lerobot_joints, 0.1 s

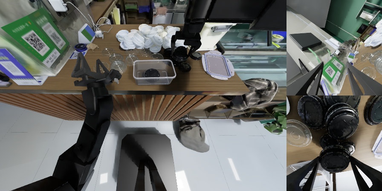R joints -97 28 103 -85 -114 -67 72, 624 -171 74, -1 -2 -100, -20 -98 3, 81. L joints -5 -14 -17 130 -69 9 -35, 471 214 157, 85 23 46, 52 -38 -77, 60. Torso joints 15. Base. Camera 219 27 338, 50 1 -87, 0 -100 -1
{"right_j1.pos": -97.2, "right_j2.pos": 27.7, "right_j3.pos": 102.5, "right_j4.pos": -85.2, "right_j5.pos": -113.6, "right_j6.pos": -66.9, "right_j7.pos": 72.1, "right_grip.pos": 81, "left_j1.pos": -4.6, "left_j2.pos": -14.5, "left_j3.pos": -16.8, "left_j4.pos": 129.9, "left_j5.pos": -68.7, "left_j6.pos": 9.2, "left_j7.pos": -34.6, "left_grip.pos": 60, "t1.pos": 15.3, "forward.pos": 0.0, "left.pos": 0.0, "turn_left.pos": 0.0}

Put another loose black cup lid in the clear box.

{"right_j1.pos": -97.5, "right_j2.pos": 27.7, "right_j3.pos": 102.8, "right_j4.pos": -85.4, "right_j5.pos": -113.6, "right_j6.pos": -66.0, "right_j7.pos": 73.2, "right_grip.pos": 80, "left_j1.pos": -4.6, "left_j2.pos": -14.5, "left_j3.pos": -16.8, "left_j4.pos": 129.9, "left_j5.pos": -68.7, "left_j6.pos": 9.2, "left_j7.pos": -34.6, "left_grip.pos": 60, "t1.pos": 15.3, "forward.pos": 0.0, "left.pos": 0.0, "turn_left.pos": 0.0}
